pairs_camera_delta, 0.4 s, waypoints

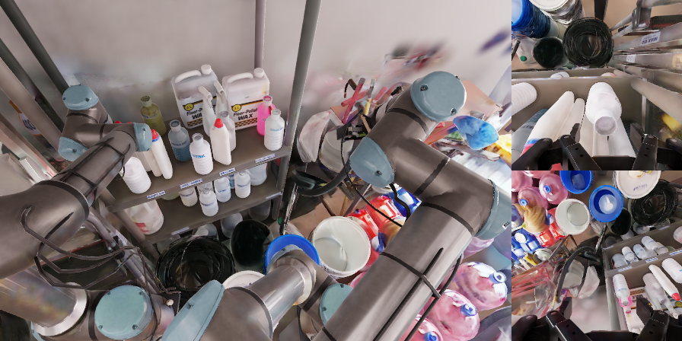R 269 -83 737, -3 10 99, -100 1 -4, 88. L -489 -67 1024, -9 40 91, -94 28 -22, 73. Camera 1079, 2 -57 -82

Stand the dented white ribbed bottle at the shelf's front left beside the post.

L: position x=+19 y=-2 z=-59 rotation rx=+0.2 ry=-0.1 rz=+0.0 grip=+1
